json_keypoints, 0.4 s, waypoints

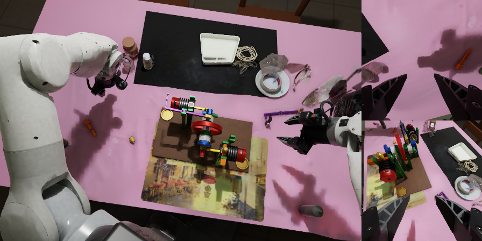R 519 -176 206, -2 54 -84, 100 5 1, 56. L 373 470 93, -7 22 -97, -100 -2 7, 61. Camera 152 -5 960, 28 17 -95, 53 -85 0
{"right": {"points": [522.1, -241.1, 306.3, 481.4, -177.8, 205.5, 557.4, -173.8, 206.0]}, "left": {"points": [381.4, 443.8, 209.8, 332.5, 469.0, 95.7, 413.7, 470.6, 90.2]}}

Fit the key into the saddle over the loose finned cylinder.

{"right": {"points": [522.2, -241.3, 307.4, 481.4, -178.2, 206.6, 556.6, -173.9, 207.0]}, "left": {"points": [292.7, 482.8, 177.4, 251.8, 518.1, 63.0, 329.6, 498.4, 57.4]}}
